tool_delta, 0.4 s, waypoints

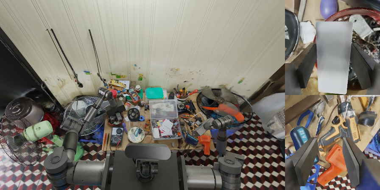R 462 1124 443, 1 96 29, 79 -18 59, 26. L -173 1232 591, 14 99 -8, -92 10 -39, 35. Camera 1330, 2 83 55, 100 -3 0

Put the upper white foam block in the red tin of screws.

R500500500500500500499 L497506506500500500495
